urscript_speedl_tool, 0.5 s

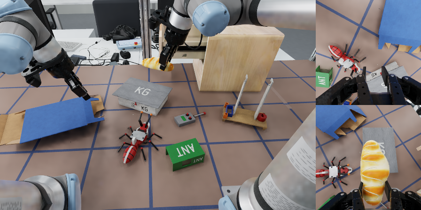R 26 350 651, -25 95 21, 44 -8 89, 45. L -263 398 525, 24 95 20, -53 -4 85, 36. Camera 644, 0 65 76, 100 1 0

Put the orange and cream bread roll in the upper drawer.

speedl(in_tool([0.049, 0.236, -0.068, -0.13, -0.03, 0.02]), a=5) # right
rq_move(241) # right
speedl(in_tool([-0.029, -0.207, 0.137, -0.30, -0.27, -0.75]), a=5) # left
rq_move(150) # left
